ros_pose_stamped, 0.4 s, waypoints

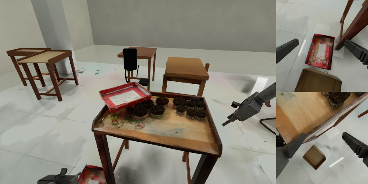R 661 -469 108, 30 28 -91, 68 -74 0, 75. L 579 400 -233, 70 2 -71, 0 -100 -3, 92. Base. Camera 136 -2 578, 87 0 -49, 0 -100 0
right_pose: {position: {x: 0.6606, y: -0.4685, z: 0.1075}, orientation: {x: -0.911, y: -0.354, z: -0.197, w: 0.078}}
right_gripper: {position: 0.0748}
left_pose: {position: {x: 0.5788, y: 0.4001, z: -0.2327}, orientation: {x: -0.925, y: 0.006, z: -0.380, w: 0.011}}
left_gripper: {position: 0.0920}
base: {forward: 0.0000, left: 0.0000, turn_left: 0.000}

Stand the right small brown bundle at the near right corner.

right_pose: {position: {x: 0.6606, y: -0.4685, z: 0.1076}, orientation: {x: -0.911, y: -0.354, z: -0.198, w: 0.077}}
right_gripper: {position: 0.0743}
left_pose: {position: {x: 0.5788, y: 0.4000, z: -0.2327}, orientation: {x: -0.925, y: 0.006, z: -0.380, w: 0.012}}
base: {forward: 0.0169, left: -0.0111, turn_left: 0.039}
